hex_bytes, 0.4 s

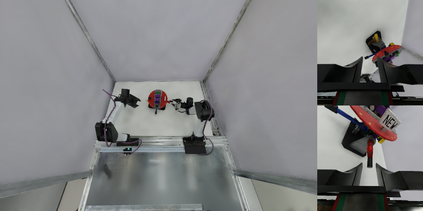R 130 893 538, -92 16 35, 11 -76 64, 43. L -210 800 478, 22 83 51, 47 -55 69, 45. Camera 970, -2 87 49, 100 2 0

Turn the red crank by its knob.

7FC8018438008008007F880080080080080080079C
